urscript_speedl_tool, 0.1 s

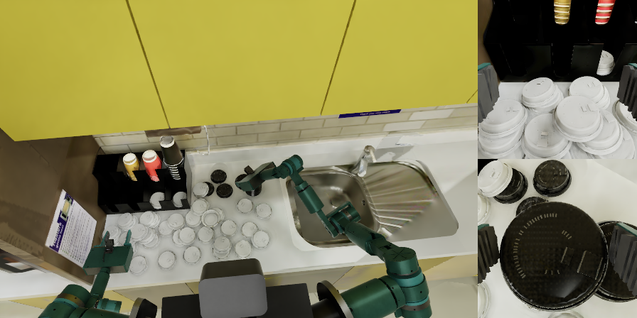R 1 1139 670, -46 80 37, 72 9 69, 74. L -514 1132 412, -6 35 93, 100 0 6, 80. Camera 1300, -2 82 57, 100 2 0

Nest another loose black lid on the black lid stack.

speedl(in_tool([0.064, 0.144, -0.083, -0.26, -0.02, 0.14]), a=5) # right
rq_move(29) # right
speedl(in_tool([0.000, 0.000, 0.000, 0.00, 0.00, 0.00]), a=5) # left
rq_move(0) # left
